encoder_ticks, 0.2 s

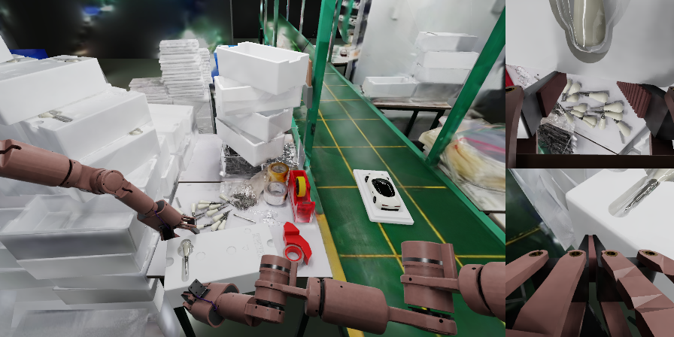R joints -49 111 30 -61 7 46 29, 361 175 87, 40 62 -68, 83 -55 -1, 0. L joints -8 59 52 -76 34 -19 -28, 552 210 92, 22 -34 -91, -13 92 -38, 60. Torso joints 162. Base. Camera 58 -2 752, 79 0 -61, 0 -100 0
1486,3314,2389,1359,2131,2566,2378,0,1960,2723,2634,1189,2430,1829,1725,60,162,0,0,2048

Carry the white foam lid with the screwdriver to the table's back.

1498,3310,2392,1328,2144,2600,2377,0,1933,2715,2646,1168,2435,1822,1707,60,162,0,0,2048
